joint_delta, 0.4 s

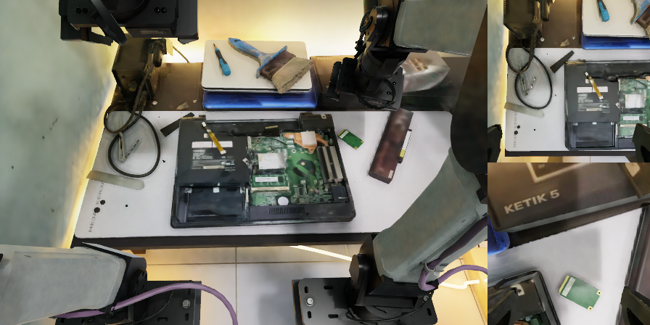R joints -5 94 61 -35 6 11, 362 -226 96, 35 -13 -93, -29 -96 2, 73. L joints -17 74 91 -80 -8 -15, 267 125 310, 46 0 -89, 1 -100 0, 90. Camera -82 16 563, 54 -2 -84, -2 -100 1

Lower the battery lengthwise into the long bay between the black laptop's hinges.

R392458430553481469501
